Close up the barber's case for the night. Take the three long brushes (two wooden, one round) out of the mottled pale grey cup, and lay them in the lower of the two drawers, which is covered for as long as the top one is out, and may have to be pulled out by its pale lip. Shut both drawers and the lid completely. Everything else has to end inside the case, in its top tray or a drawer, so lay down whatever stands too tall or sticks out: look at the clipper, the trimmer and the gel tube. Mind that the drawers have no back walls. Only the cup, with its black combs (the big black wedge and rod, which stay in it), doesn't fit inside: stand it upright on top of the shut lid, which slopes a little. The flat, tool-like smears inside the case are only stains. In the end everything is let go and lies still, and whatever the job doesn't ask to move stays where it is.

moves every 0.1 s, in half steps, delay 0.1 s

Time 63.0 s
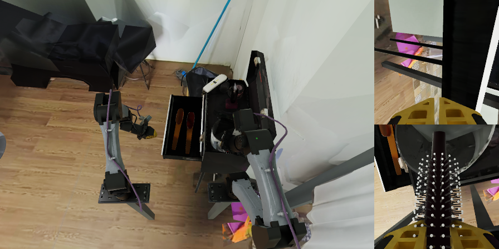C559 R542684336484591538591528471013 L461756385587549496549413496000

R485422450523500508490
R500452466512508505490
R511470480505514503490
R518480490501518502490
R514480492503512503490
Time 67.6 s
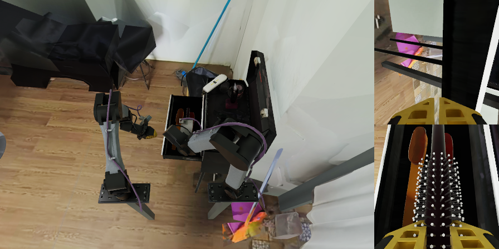C559 R501725370504572569600499495013 L461756385587549496549413496000

R489542553518506490490
R497544545521506494490
R500550540524508495490
R503560537521508494490
R509570529521508494490
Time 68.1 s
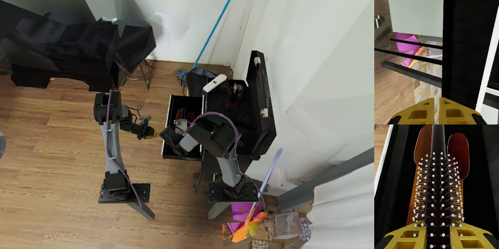C559 R497737377505569573600495497013 L461756385587549496549413496000

R509560524522508497490
R511554522525510499490
R512530519521510500490
R512522517519510501490
R511518515517508501490
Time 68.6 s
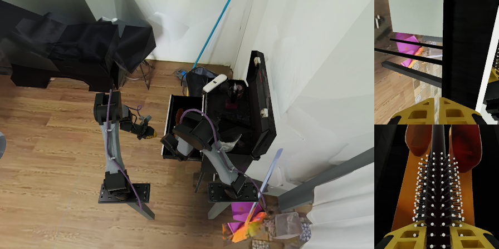C559 R497750379507565576600494497013 L461756385587549496549413496000

R516528510514508498490
R522532504511508495490
R522526504509508495490
R520520504509508495490
R520520504509508495490
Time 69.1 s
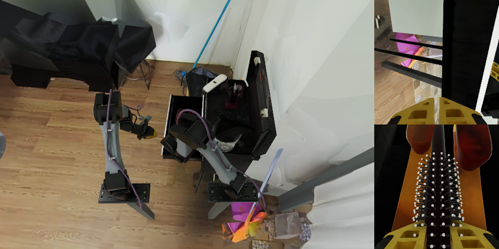C559 R496754380505563578600496496013 L461756385587549496549413496000

R521522502508508493490
R525526501508508493490
R525520501508508493490
R525514499506508494490
R525508499506508494490
